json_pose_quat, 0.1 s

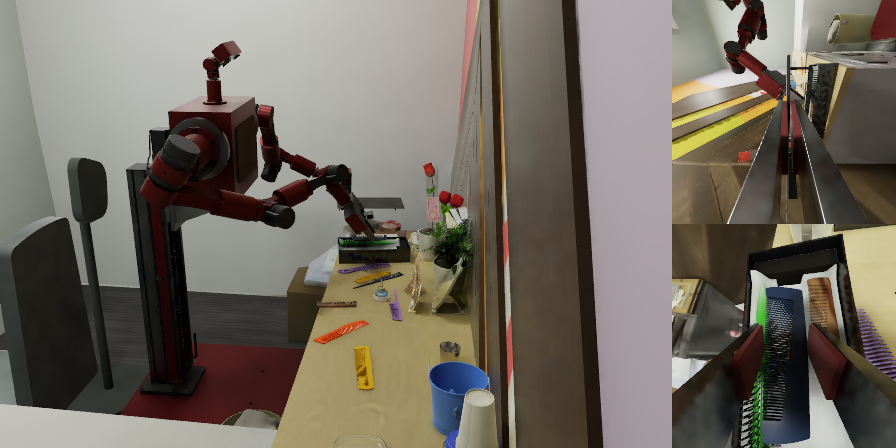R 474 237 85, 55 22 -80, 14 -97 -17, 35. L 362 502 138, 14 -99 -1, -1 1 -100, 2. Camera 564 -1837 882, -10 93 -34, 99 10 0
{"right": {"position": [0.474, 0.237, 0.085], "rotation": [0.104, -0.949, -0.040, -0.295], "gripper": 0.035}, "left": {"position": [0.362, 0.502, 0.138], "rotation": [0.047, -0.051, 0.709, -0.702], "gripper": 0.002}}

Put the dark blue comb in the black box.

{"right": {"position": [0.475, 0.236, 0.056], "rotation": [0.103, -0.949, -0.039, -0.294], "gripper": 0.022}, "left": {"position": [0.363, 0.502, 0.138], "gripper": 0.000}}
